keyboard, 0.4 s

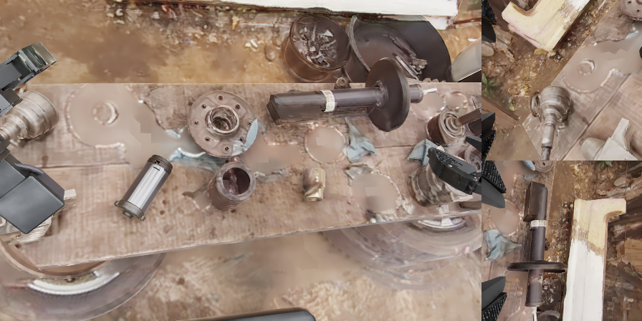R 503 490 289, -30 57 77, 93 1 36, 82. L -176 486 281, -4 76 65, -72 43 -55, 82. Camera 713, 25 89 38, 96 -27 0

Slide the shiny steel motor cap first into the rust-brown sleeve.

L> d89 f75 s31 k12 e32 j14
